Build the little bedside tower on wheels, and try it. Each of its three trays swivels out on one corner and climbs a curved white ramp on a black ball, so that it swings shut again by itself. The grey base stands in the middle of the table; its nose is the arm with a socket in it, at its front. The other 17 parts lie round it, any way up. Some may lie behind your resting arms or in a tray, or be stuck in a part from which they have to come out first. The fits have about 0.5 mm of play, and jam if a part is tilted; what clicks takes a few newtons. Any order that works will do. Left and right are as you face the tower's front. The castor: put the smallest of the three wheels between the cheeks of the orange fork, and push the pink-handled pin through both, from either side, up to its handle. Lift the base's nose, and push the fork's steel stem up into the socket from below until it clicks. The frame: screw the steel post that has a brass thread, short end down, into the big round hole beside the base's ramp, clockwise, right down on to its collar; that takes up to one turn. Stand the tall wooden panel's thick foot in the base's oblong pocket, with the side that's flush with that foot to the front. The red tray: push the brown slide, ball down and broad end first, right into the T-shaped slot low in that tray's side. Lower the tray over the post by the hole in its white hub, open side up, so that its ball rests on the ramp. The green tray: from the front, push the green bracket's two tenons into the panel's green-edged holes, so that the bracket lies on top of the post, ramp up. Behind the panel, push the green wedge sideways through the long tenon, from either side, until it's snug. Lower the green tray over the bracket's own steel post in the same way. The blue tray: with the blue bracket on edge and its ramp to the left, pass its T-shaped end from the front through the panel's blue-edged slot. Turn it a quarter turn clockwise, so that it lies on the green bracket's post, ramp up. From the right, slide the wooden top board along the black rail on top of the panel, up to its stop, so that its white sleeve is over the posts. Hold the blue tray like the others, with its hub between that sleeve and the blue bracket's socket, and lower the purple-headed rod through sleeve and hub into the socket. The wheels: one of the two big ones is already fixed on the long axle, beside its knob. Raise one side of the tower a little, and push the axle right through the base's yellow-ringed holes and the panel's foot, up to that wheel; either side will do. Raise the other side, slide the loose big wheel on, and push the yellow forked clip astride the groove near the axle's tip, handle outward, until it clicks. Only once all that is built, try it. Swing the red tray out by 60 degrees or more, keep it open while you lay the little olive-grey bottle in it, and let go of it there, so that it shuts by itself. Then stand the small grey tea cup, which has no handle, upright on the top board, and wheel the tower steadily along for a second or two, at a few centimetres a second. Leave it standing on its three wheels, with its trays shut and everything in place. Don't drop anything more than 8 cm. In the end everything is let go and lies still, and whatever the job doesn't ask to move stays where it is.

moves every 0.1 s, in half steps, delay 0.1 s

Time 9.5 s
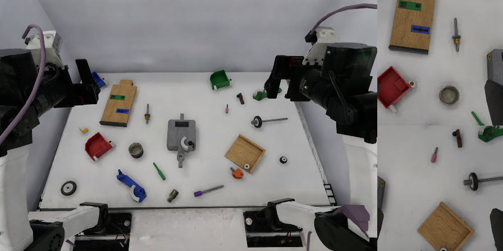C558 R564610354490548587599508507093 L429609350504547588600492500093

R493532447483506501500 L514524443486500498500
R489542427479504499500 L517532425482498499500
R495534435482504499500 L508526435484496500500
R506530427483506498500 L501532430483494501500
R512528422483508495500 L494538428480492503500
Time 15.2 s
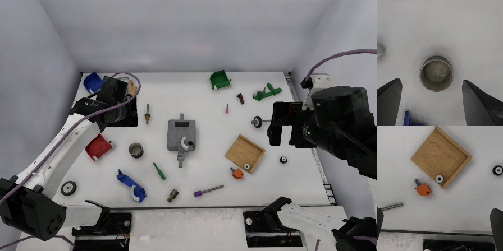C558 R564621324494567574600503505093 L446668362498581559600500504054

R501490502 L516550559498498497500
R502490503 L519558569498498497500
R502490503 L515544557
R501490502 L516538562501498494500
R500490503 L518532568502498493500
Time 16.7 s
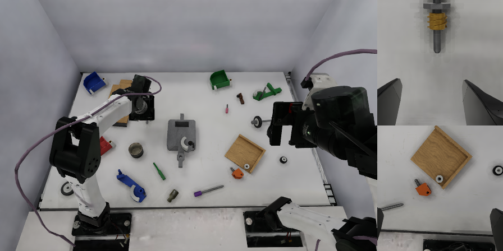C558 R564621324494567574600503505093 L454697384496588548600502504054

R501490502 L502510534505498496500
R501490502 L500510533505498496500
R501490502 L499506531505498496500
R501490502 L499504531506498495500
R502490503 L499502531506498495500
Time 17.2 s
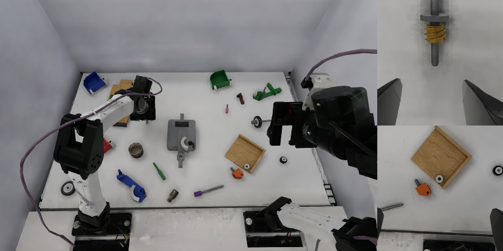C558 R564621324494567574600503505093 L454701386496588548600502504054

R502490503 L498498527506498495500
R502490503 L499496524505498496500
R500490503 L499494521
R500490503 L498494520
R501490502 L499494518
R502490503 L498492520
R502490503 L498492520
R501490502 L498494520
R500490503 L499494518
R500490503 L498494520
R501490502 L498494520
R502490503 L499494518
R502490503 L499494518
R502490503 L497504538505500493500
R501490502 L496514557508498491500
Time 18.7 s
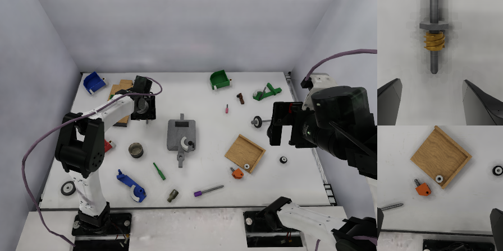C558 R564621324494567574600503505093 L454702387496587549600502504054

R500490503 L496526562507498492500
R500490503 L496532557506500495500
R501490502 L500528546506502495500
R502490503 L502522544508502497500
R502490503 L501512540508502497500
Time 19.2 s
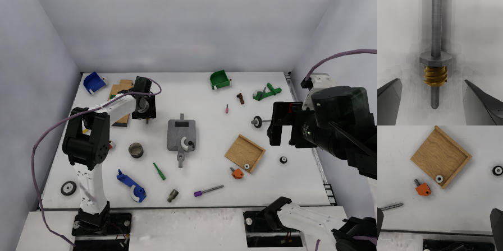C558 R564621324494567574600503505093 L453709394497587549600500506054

R502490503 L499506537508502497500
R500490503 L496500531508502497500
R501490502 L497494528508502497500
R501490502 L498496514504502499474
R502490503 L501500502501502502474
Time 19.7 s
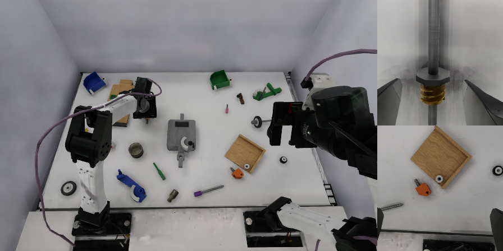C558 R564621324494567574600503505093 L454711396497587550600500506050

R501490502 L500500500501502502460
R500490503 L501502502500502500471
R500490503 L500502500500502500480
R502490503 L500502500500502500481
R502490503 L500502500500502500481
R502490503
R501490502 L499472506502502499490
R501490502 L496442511505502496490
R501490502 L496424511
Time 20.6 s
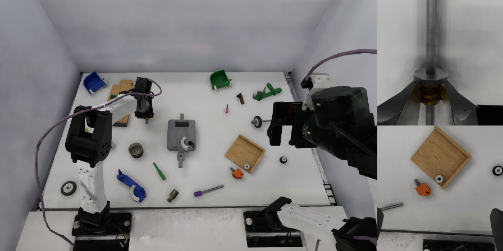C558 R564621324494567574600503505093 L454711396497587550600500506020

R500490503 L497408512505502496490
R500490503 L497398512508502497490
R501490502 L495394509508502497490
R502490503 L494412505508502497490
R502490503 L492432503506502498490
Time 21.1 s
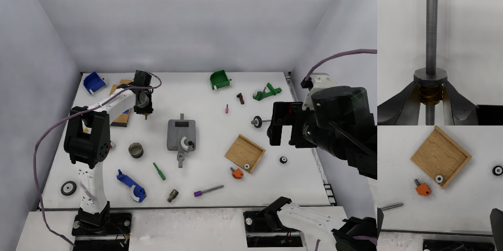C558 R564621324494567574600503505093 L454703397498587549600499506020

R502490503 L494456499
R501490502 L494468499503502500490
R500490503 L498472501
R501490502 L500478500
R502490503 L500480500503502500490
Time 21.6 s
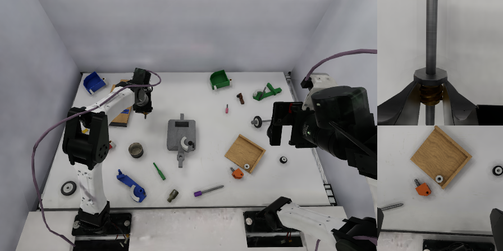C558 R564621324494567574600503505093 L454701396497587549600500506020

R502490503 L500480500
R500490503 L500480500
R500490503 L500480500
R501490502 L500480500
R502490503 L498480501
R502492503 L498480501
R500490503 L500480503
R500490503 L501480504
R501492502 L501480504
R502490503 L499480506
R502492503 L499480506
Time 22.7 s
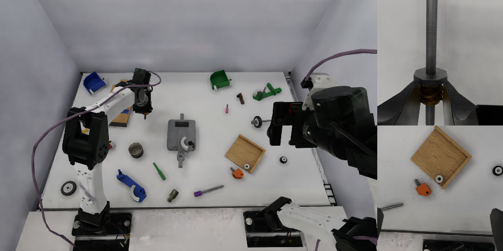C558 R564621324494567574600503505093 L454701396497588548600500505020

R502490503 L501484504
R500490503 L501486504
R500492503 L501486504
R500492503 L501484504
R502492503 L501486504
R502492503 L501486504
R502490503 L501484504
R500492503 L501484504
R500492503 L501484504
R500492503 L501484504
R491498505508486497493 L506482498508504497490
R479504506511470491493 L513480490509508495490
R468512508514456486489 L523480471515516493490
R458518508513446484493 L535488460517524489490
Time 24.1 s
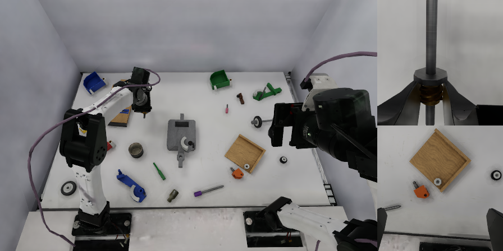C558 R564622324492565576599501510086 L453697394498586550600500504020

R452518513515442483489 L552488446524534486490
R450516514515442483492 L565482446531540481490
R459508512511454489495 L555484469526532482490
R456508512511452489493 L559478474531534481490
R455510510511450489493 L561478474532536480490
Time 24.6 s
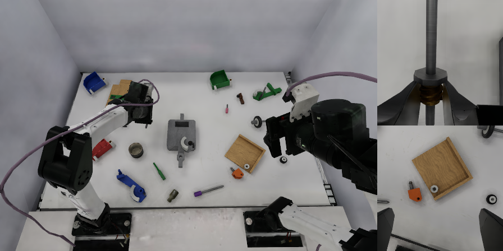C558 R559625324476561575592490537074 L460694381513580558599495486020

R459512507511458491495 L550492470525532483490
R459512507511456491492 L557484463526536482490
R458512508513452490493 L564474465531538478490
R465510507511460491495 L554484468526532482490
R461512505513456490493 L560480460526536482490
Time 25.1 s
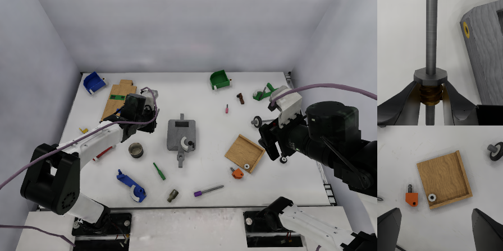C558 R554628325463560571580482557062 L466691371530571564594490467020

R459512507513452490493 L565474459529538479490
R464510506511460491495 L554484465525532483490
R461510505511456491492 L559480456526536482490
R458512505513452490493 L562474456529538479490
R462512504509458493495 L554482462524532481490
